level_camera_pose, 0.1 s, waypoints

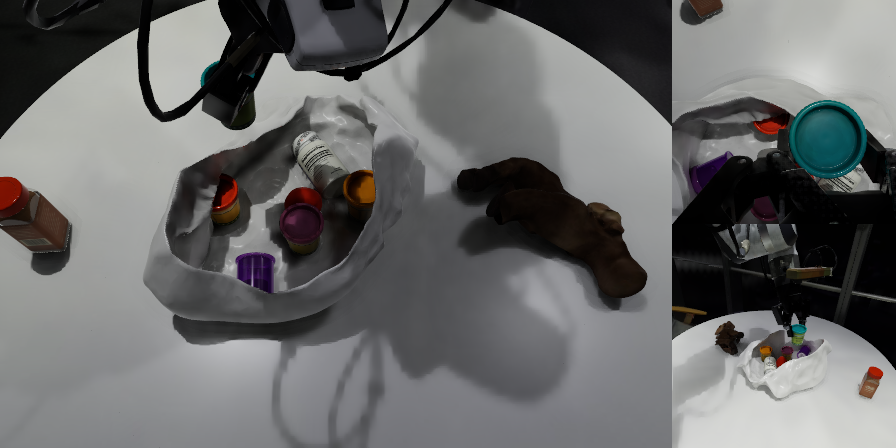R -95 369 332, -38 91 15, 35 -1 94, 50. Camera 563, 0 89 46, 100 0 0
R476592333462591515535499594050

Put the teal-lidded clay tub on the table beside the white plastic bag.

R469592333462591514534500594010
